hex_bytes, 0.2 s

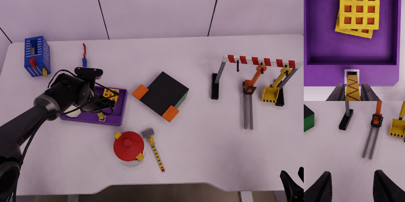R 290 590 105, -14 50 85, 99 3 14, 33. L -192 738 345, 4 97 25, 99 0 -13, 12. Camera 850, -3 90 44, 100 3 0

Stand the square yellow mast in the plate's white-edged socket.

800800800800800800A9A7F37F783D800800800FFF
